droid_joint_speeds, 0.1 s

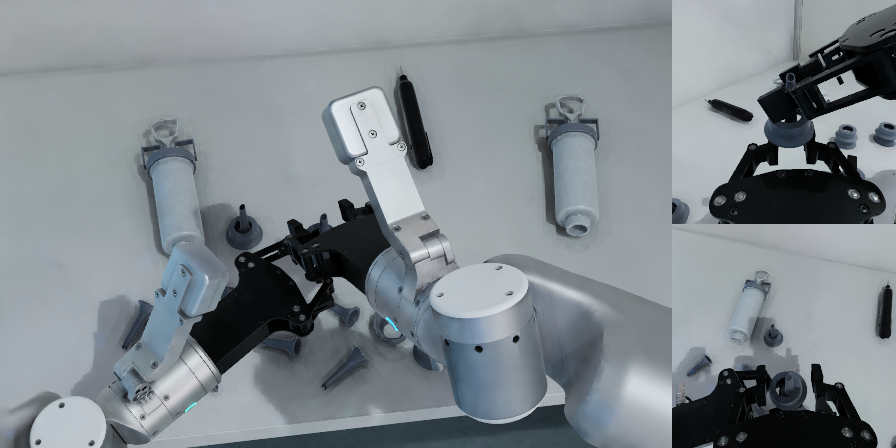R joints 61 22 -70 -95 88 33 -50, 573 38 174, 77 35 -52, 41 -91 0, 40. L joints -53 39 87 -73 -67 -32 -14, 571 43 128, 63 -77 9, -78 -63 0, 20. Camera 110 57 802, 59 -4 -81, -6 -100 0

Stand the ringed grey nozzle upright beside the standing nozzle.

[0.00, 0.00, 0.00, 0.00, 0.00, 0.00, 0.00, 0.52, 0.00, 0.00, 0.00, 0.00, 0.00, 0.00, 0.00, 1.00]
